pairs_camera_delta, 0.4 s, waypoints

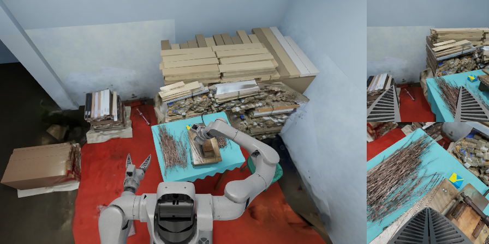R 85 122 1349, -24 24 94, 51 -79 33, 0. L -270 211 1180, 3 -60 80, 100 3 -1, 119. Camera 1353, 0 -55 -83

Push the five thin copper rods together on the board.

R: position x=-8 y=-12 z=-6 rotation rx=-1.2 ry=+4.9 rz=-16.5
